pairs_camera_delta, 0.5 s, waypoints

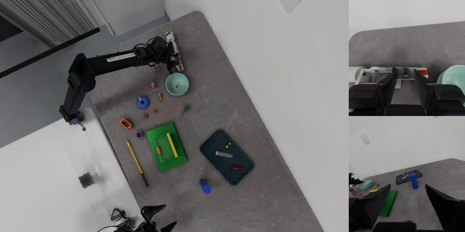R -23 409 717, 85 -50 18, 48 86 17, 86. L 15 -301 923, 70 -14 70, 29 95 -10, 38. Camera 936, 0 -11 -99

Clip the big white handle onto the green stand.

L: position x=+2 y=-1 z=+1 rotation rx=+0.2 ry=+0.4 rz=+0.0 grip=-38
